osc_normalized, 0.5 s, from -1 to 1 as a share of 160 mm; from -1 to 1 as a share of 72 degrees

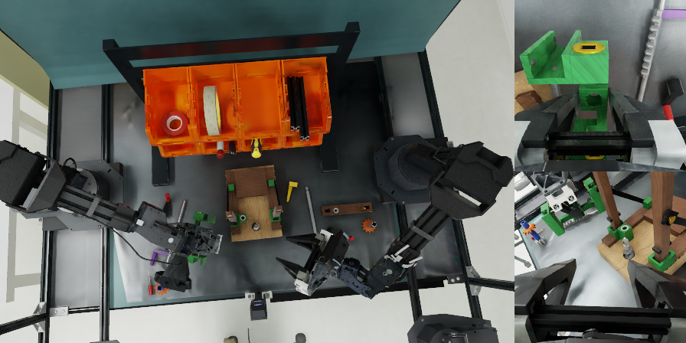R -200 -80 158, 44 82 -38, 76 -56 -32, 55. L -148 154 85, 5 -3 -100, 29 96 -1, 28. Camera -198 -10 1043, 22 -1 -98, -8 -100 0

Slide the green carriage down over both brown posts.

[-0.055, -0.024, 0.709, 0.231, 0.344, -0.072, -0.97, -0.131, -0.187, 0.602, -0.156, -0.036, 0.484, 1.00]
